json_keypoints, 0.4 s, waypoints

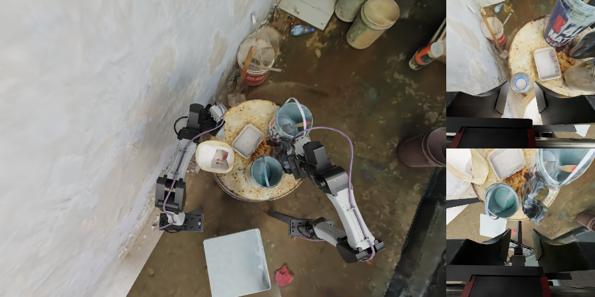R 264 -185 345, 38 19 -90, 48 -88 2, 50. L 478 155 227, 52 -60 -61, -75 -67 1, 60. Camera 137 113 1317, 19 1 -98, 4 -100 0
{"right": {"points": [217.9, -207.9, 453.4, 247.1, -154.1, 344.4, 280.5, -215.5, 345.5]}, "left": {"points": [414.6, 226.9, 300.0, 447.7, 128.4, 227.8, 507.4, 181.8, 226.8]}}

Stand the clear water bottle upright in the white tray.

{"right": {"points": [218.4, -208.3, 454.1, 251.9, -156.3, 345.4, 283.5, -219.1, 347.9]}, "left": {"points": [414.5, 226.9, 299.7, 447.6, 128.4, 227.5, 507.4, 181.9, 226.5]}}
